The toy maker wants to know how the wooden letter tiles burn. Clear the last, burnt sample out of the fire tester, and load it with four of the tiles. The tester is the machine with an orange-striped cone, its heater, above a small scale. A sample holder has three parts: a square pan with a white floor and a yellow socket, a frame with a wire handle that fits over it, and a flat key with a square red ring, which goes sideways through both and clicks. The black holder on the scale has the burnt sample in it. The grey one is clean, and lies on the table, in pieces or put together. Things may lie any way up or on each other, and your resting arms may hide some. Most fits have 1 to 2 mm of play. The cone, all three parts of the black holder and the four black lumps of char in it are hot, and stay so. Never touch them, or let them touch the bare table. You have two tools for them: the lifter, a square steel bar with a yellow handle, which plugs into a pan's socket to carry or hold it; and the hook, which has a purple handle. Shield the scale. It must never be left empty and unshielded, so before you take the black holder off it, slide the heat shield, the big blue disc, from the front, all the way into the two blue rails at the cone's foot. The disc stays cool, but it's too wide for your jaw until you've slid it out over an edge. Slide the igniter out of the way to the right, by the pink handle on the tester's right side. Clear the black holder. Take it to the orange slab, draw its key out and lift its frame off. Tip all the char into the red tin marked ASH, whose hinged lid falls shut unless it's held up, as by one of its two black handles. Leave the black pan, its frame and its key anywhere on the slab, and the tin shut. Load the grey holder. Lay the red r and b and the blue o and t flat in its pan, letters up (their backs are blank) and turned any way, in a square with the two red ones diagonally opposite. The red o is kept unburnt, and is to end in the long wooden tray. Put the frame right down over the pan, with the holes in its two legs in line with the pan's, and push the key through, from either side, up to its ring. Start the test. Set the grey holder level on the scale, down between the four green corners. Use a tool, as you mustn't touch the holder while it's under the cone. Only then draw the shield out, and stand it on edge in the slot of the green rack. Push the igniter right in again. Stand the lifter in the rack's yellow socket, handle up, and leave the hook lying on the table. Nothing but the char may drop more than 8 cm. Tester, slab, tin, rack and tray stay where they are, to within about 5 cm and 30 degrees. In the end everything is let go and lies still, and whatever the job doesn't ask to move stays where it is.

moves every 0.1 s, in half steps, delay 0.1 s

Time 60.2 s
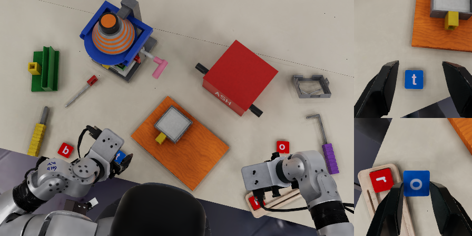C576 R542720266459591490482503598030e566662228 L466714286537577552582500442051e414683242

R461496531501522503490 L436490499499492502500
R450492538502526501490 L414494493497490505500
R450492538502530501490 L412490499500490507500
R449492540500530500490 L409490500500490507500
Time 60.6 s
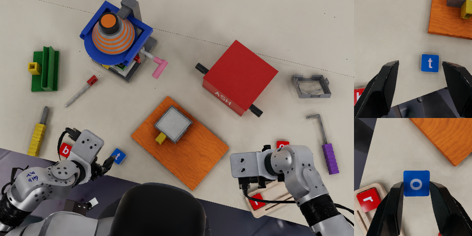C576 R535719271458590496496502600030e565664231 L455713284535578551584498446051e411677233

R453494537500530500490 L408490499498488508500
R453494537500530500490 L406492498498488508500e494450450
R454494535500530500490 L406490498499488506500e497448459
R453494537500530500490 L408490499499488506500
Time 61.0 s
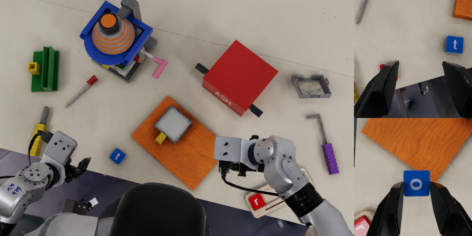C576 R526717279457590505514502599030e563668238 L440713282530581551587499451051e410671224

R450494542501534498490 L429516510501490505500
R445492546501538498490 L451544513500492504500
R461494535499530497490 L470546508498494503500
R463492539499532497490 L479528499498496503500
